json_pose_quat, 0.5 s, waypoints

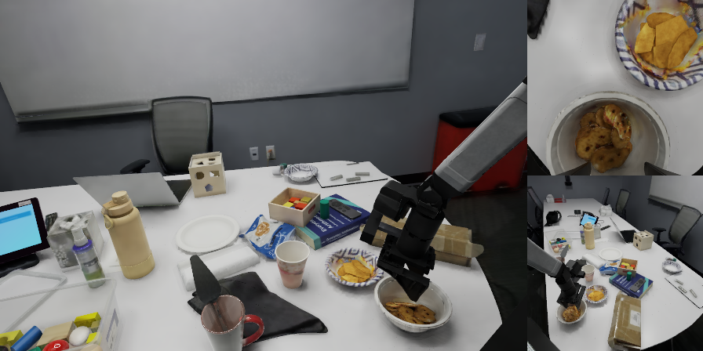R 292 64 84, 23 8 -97, 43 -90 3, 60. Camera 17 596 620, 77 -48 -41, -56 -82 -10
{"arm": {"position": [0.292, 0.064, 0.084], "rotation": [0.012, -0.968, -0.221, -0.121], "gripper": 0.060}}

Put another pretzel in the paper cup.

{"arm": {"position": [0.296, 0.066, 0.090], "rotation": [0.024, -0.968, -0.210, -0.135], "gripper": 0.059}}
